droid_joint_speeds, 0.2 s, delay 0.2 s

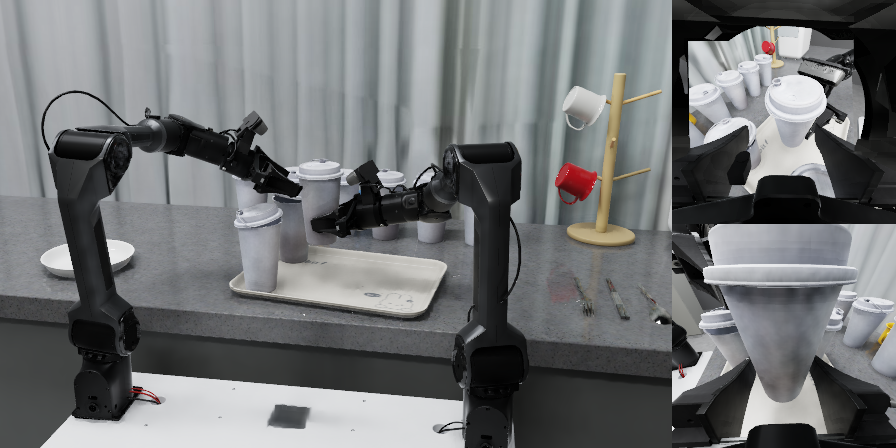R joints 22 96 -60 -84 -54 62, 337 7 126, 23 94 -25, 97 -23 1, 66. L joints -7 83 -69 -71 59 88, 331 81 199, 38 -81 -45, -91 -40 -4, 92. Camera -910 -228 513, 94 16 -30, 17 -99 0

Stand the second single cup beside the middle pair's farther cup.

[0.00, 0.00, 0.01, 0.01, 0.00, -0.01, 0.38, -0.01, -0.01, 0.01, 0.00, -0.01, 0.00, 0.07]
